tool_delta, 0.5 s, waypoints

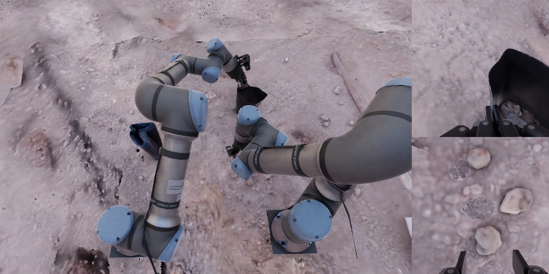R 136 965 484, 0 100 0, -95 0 -32, 54. L 201 909 853, 59 81 -5, -7 -2 -100, 5. Camera 1046, -2 86 52, 100 2 0

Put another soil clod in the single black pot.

R503501547507500499500 L500500500500500500495
